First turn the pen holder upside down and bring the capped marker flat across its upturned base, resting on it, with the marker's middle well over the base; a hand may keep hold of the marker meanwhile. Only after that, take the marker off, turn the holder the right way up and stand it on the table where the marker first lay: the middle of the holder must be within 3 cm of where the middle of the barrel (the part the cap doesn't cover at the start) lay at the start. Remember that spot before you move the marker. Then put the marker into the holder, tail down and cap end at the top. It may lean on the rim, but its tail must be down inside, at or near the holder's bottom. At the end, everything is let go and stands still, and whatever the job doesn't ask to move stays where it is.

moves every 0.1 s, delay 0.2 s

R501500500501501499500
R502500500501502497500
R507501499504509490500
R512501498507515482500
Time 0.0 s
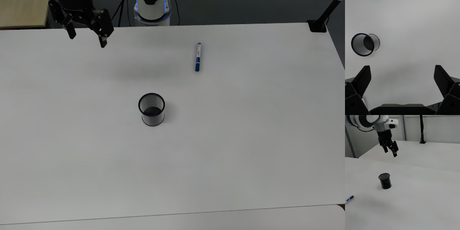C566 R450634361500599486406504535088e474586486

R518510495513525470500
R521518490517532461500
R524536486520538455500
R526550483522541451500
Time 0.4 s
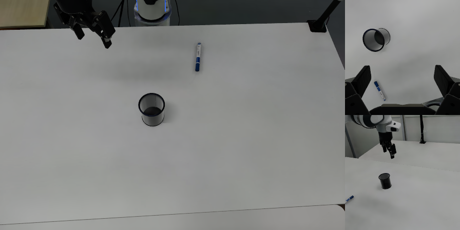C566 R456637362523597493419523554088e471589481

R528561484523543449500
R530565487524544448500
R531566490524544448500
R531566491524545448500
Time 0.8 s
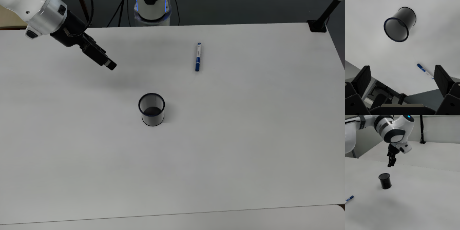C566 R464655357567574493466539586088e464595472

R530565492523543451500
R528564494523541454500
R522556496519533464500
R517549497516526472500
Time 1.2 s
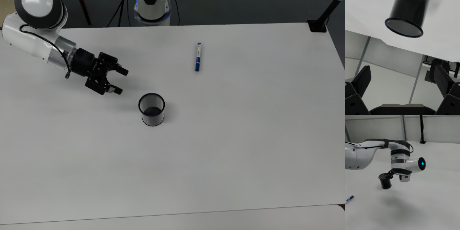C566 R474679353590531468528518594088e459599468

R509533498511517483500
R504521498507511490500
R499512497503507495500
R498509497502505498500
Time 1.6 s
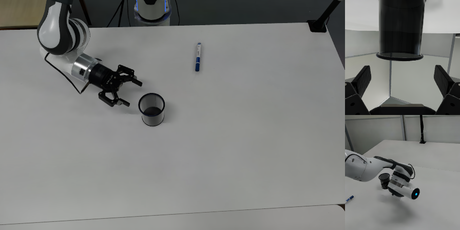C566 R478692353588518456544502590088e458602465

R497506497501503499500
R498504497
R498502497
R498500496
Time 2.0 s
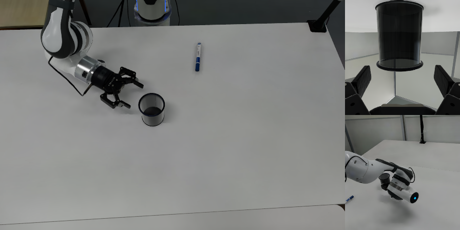C566 R478694353588518455546499589088e457603464

R497500496
R498499497
R498500497
R498500497
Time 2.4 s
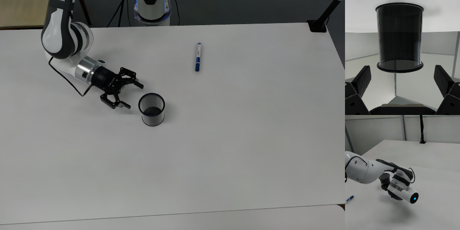C566 R478695353587518455546499589088e457603464

R498500497
R498499497
R498499497
R499499498
R499500498
R499500498
R499500498
R499500498
R499500498
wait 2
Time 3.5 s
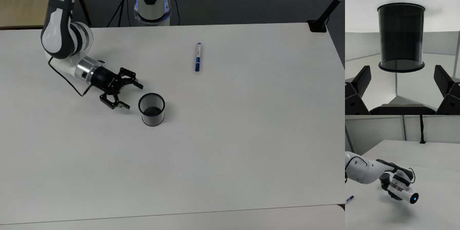C566 R477695352587517454547499588088e457603464

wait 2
R503501498
R506502495
R516505489
R524509484
R530511481
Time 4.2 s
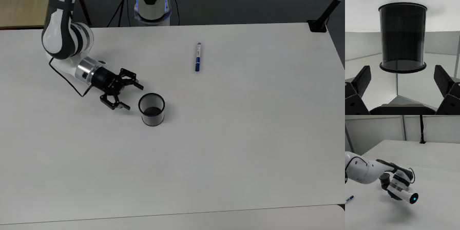C566 R478695351587517453548499588088e457603463

R534513479
R534514479
R532513480
R524510484
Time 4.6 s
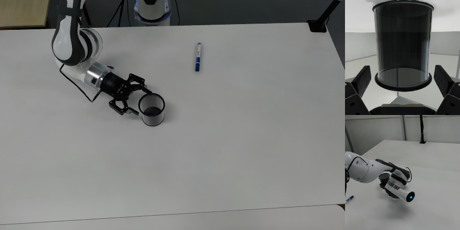C566 R488698346587517453548499588088e459605461

R516507488
R508504491
R503502494
R500501497500500501460
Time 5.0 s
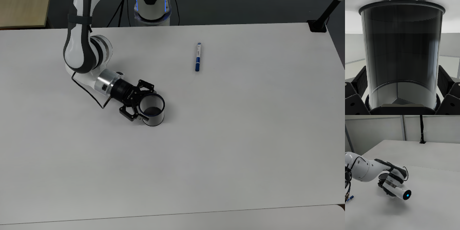C566 R494700343587517453548499588088e460607458

R500500499500500501460
R500500501500500501460
R499499503500500501460
R499493503500500501460
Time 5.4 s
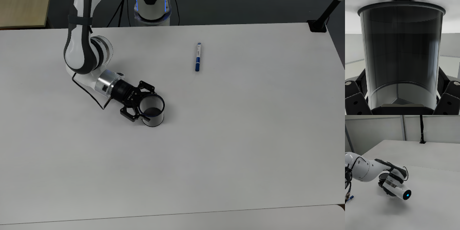C566 R494700343587517453548499588082e460607458

R499486503500500501460
R499473503
R499460503
R500457504
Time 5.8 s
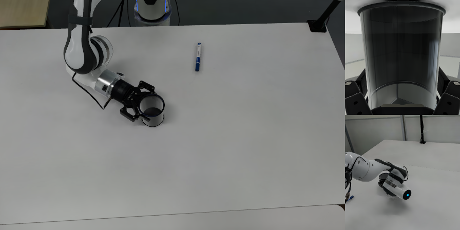C566 R494699343587517453548500588082e461606459

R500460506
R501472508
R502484510503499500490
R502492510503499500490
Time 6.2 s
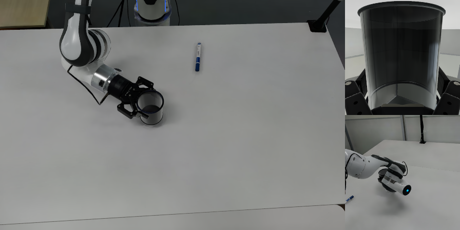C566 R493688341586516452548502588082e462603462

R502496509503499500490
R502496508503499500490
R501495507503499500490
R501494507
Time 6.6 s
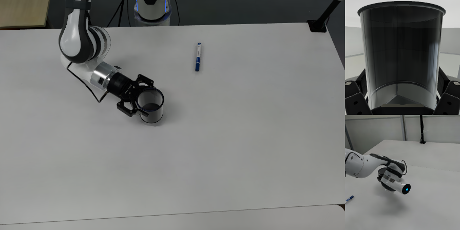C566 R493688342586516452548502588082e462602463

R501494507
R501494507
R501494507
R501494507
R501494507
R501496506
R502498506
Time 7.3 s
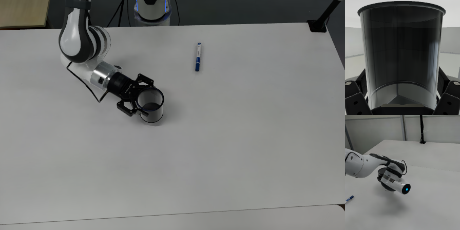C566 R493688342586516452549500587082e462602463

R502500504
R503501503
R502502502
R502502501
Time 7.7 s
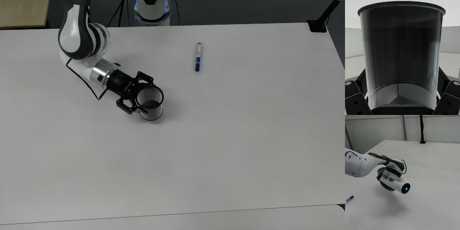C566 R493686343586517452549500587082e463600464

R502502501
R502502501
R502502501
R502502501
R502501501
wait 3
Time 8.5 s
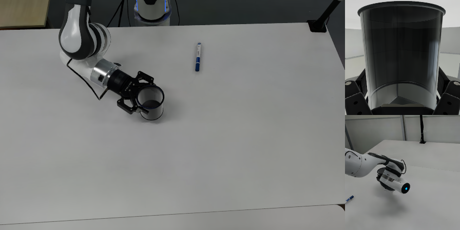C566 R494687344586517453548499588082e463600464

hold
R500499499498499501490
R500499499497499501490
R500499499488498505490
R500499499480496509490
R500499499467494516490
R500499498457492521490
R500499498450491524490
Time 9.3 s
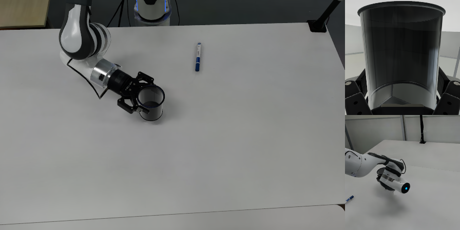C566 R494687344587518453543522588082e463600464

R500499498445491526490
R500499497443491527490
R500499497441492527490
R500498496441492527490
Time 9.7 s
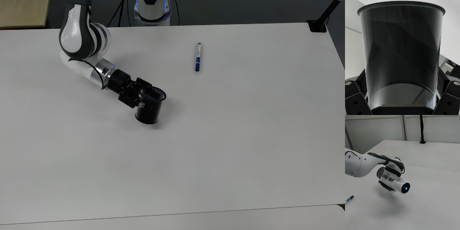C566 R494687344587517454521572566082e463600464

R500498496440493526490
R500498496440494526490
R500499496440494526490
R499499496440494527490
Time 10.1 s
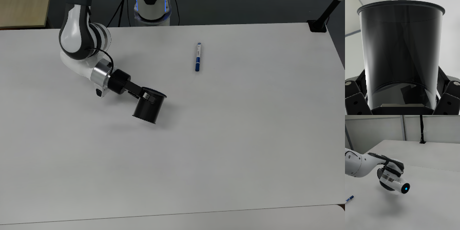C566 R494687344587516453490598515082e463600464

R499499496440495527490
R499499495440495527490
R499499495440495527490
R498501495440496528490
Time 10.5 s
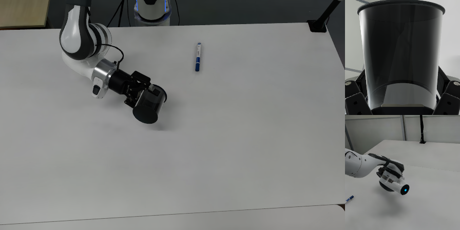C566 R494687344587514452467587465082e463600464

R498504495440496528490
R498514495444497526490
R498523495448497524490
R498531494460498518490
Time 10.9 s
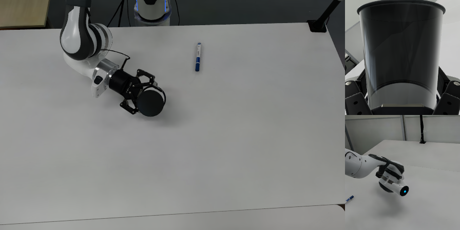C566 R495688345586513451451542424082e463601464

R498536493469499513490
R498537492479501507490
R497535490486501503490
R497527488490502501490
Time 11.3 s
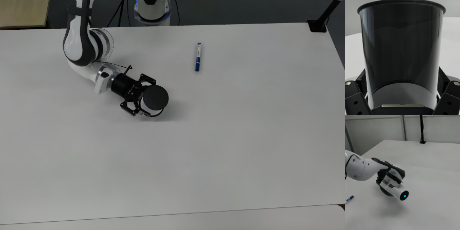C566 R495699346586512451450507414082e462605460

R497518487492502500490
R497509487493502499490
R497504488494502499490
R497501488494502499490
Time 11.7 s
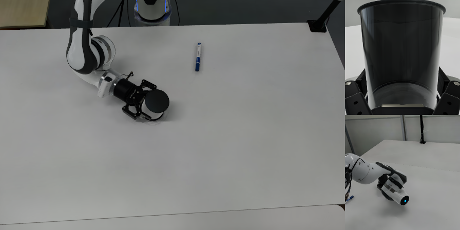C566 R495704346586512451450504413082e461608457

R497501489495502499490
R497501489495502499490
R497502490495502499490
R497502490495502499490
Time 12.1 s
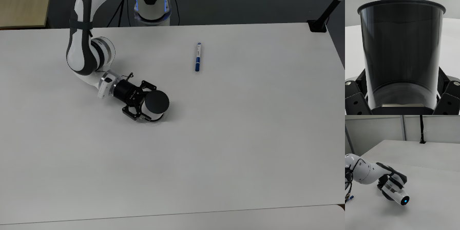C566 R495704346586512451450504413082e460609457

R497502490495502499490
R497502490495502499490
R497502490495502499490
R497503492496502499490
R498503494497502499490
R499501497
R499499498
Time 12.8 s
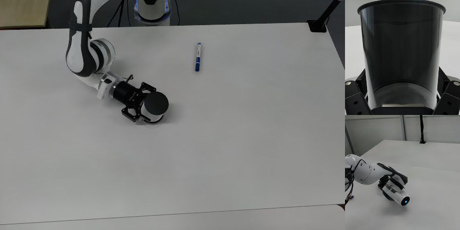C566 R494705344586510449449502414082e460610456

R499498499
R499498499
R500498499
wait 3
R500501500
R500503500
R500507501
R500511500500500501490
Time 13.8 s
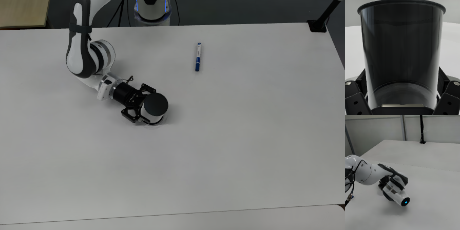C566 R494705343585509449449501414082e460610455

R500511500
R500510499
R499506499
R499504499
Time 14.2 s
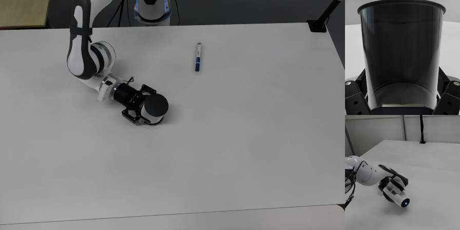C566 R494708344585509449449500414082e459611455

R499504500500500501514
R498503500501500501506
R491499505501500501506
R484495509
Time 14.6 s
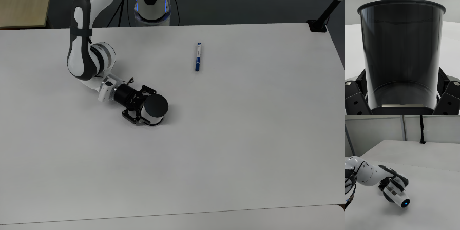C566 R494708343585509449449500414087e459612454

R476476514
R472457519
R476440522
R483431524503498502500
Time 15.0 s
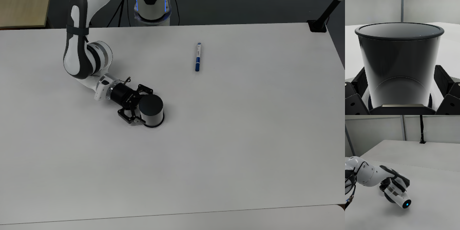C566 R489704343585507447447499415088e459610457

R494436524506499502500
R502444524508499502500
R509466526513499503500
R512485528516500504500
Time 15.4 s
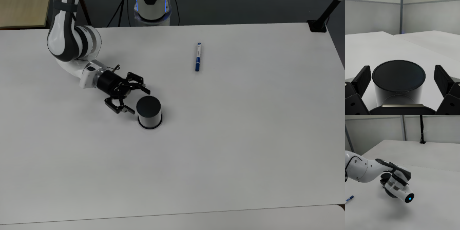C566 R484684345585506448448499415088e460601465

R516500531521502507490
R520506534525503508490
R525507540528504511478
R528504545530505513487
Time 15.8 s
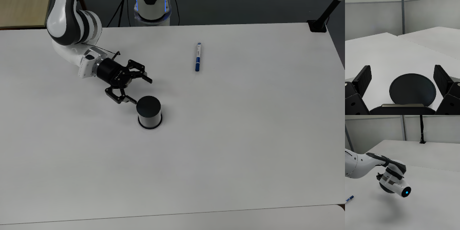C566 R487679351585515449448510415078e464594473

R530502550531507516474
R530501554531508518486
R530501557530510519484
R528501558529511520500
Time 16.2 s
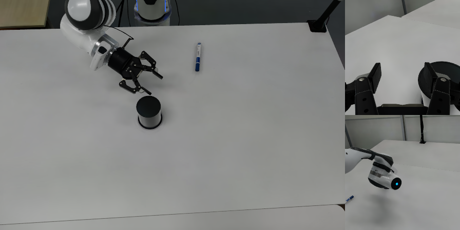C566 R498681361580541455442530424050e473586486

R526501558528513520500
R524501557528514521500
R523501556526516522500
R522501554524517522500
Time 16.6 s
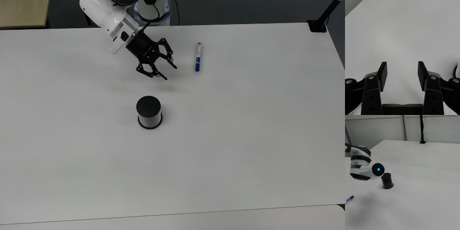C566 R508681374569562464432539437047e480582500

R521500552522518522500
R520500551521519523500
R519500549519520524500
R518500547518521524500
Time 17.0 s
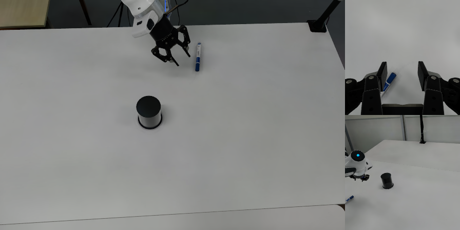C566 R520681390549584478416538460047e487581514

R516500545517521524500
R513501545516521524500
R510511540514522523500
R509521535512522522500
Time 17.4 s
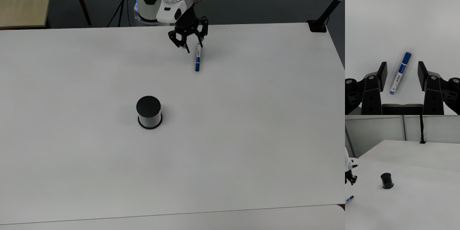C566 R530683404526596489405524482047e493581521

R507534527510520519500
R505543521508519517500
R501550514506516513500
R500554508504513510500
